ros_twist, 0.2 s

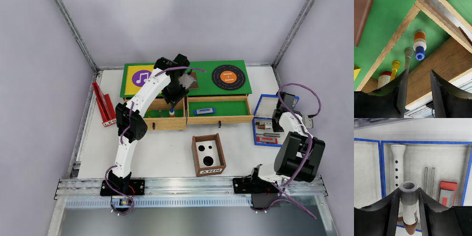R 269 -460 69, 18 -57 -80, -96 7 -27, 27. L 352 73 171, 12 -12 -99, -77 -63 -1, 34. Camera -178 35 956, 50 1 -87, -1 -100 -2

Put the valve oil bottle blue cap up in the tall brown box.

right_twist: {linear: {x: 0.008, y: 0.001, z: -0.054}, angular: {x: 0.06, y: 0.18, z: 0.01}}
right_gripper: {position: 0.000}
left_twist: {linear: {x: -0.015, y: 0.005, z: -0.087}, angular: {x: 0.03, y: 0.05, z: 0.00}}
left_gripper: {position: 0.032}
